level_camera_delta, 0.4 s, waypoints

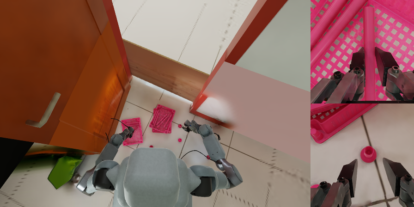R 267 1412 313, -39 87 31, 61 -1 79, 37. L -217 1474 278, 30 86 41, 71 9 -70, 15. Camera 1491, 0 93 36, 100 0 0

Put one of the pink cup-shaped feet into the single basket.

R500500500 L500448500500500500487
